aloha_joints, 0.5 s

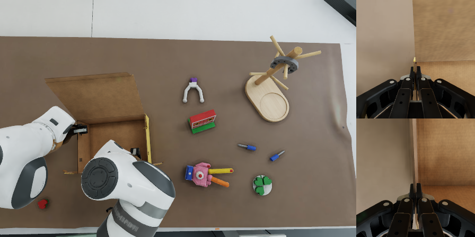R joints 34 26 21 -94 -9 115 -35, 389 120 82, -6 -2 -100, 100 6 -6, 5. L joints 4 -8 -16 -140 2 148 -14, 530 347 84, 25 2 -97, 7 -100 0, 6. Camera 462 0 751, 15 -2 -99, 1 -100 2
[0.074, -0.137, -0.272, -2.449, 0.036, 2.591, -0.237, 0.07, 0.591, 0.453, 0.375, -1.640, -0.153, 2.011, -0.613, 0.05]

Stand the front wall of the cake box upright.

[0.075, -0.134, -0.281, -2.447, 0.039, 2.589, -0.245, 0.31, 0.591, 0.434, 0.383, -1.674, -0.146, 2.050, -0.611, 0.00]
